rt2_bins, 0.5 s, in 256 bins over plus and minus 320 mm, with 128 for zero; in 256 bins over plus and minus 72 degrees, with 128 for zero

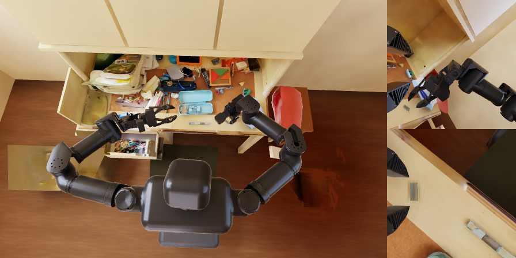R 476 -227 53, 0 0 -100, 78 62 0, 41. L 415 88 286, 30 -95 -9, -75 -18 -64, 41. Camera 27 -21 1231, 30 1 -95, 3 -100 0

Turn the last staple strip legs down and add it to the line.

0 128 128 119 128 128 128 141 128 128 128 128 128 128 141
